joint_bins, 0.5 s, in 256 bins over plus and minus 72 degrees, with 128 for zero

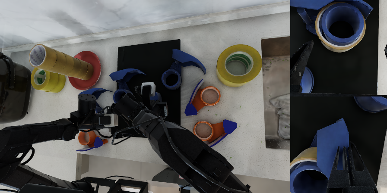R joints 51 124 -82 16 -35 44, 336 -26 67, 43 -1 -90, -3 -100 0, 3. L joints -26 105 -41 -15 -35 57, 267 83 87, 0 -76 -65, -100 -3 3, 100. Camera 277 -211 719, 12 34 -93, -3 -94 -34

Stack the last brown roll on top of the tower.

128 128 128 128 128 128 0 124 132 130 117 133 120 255
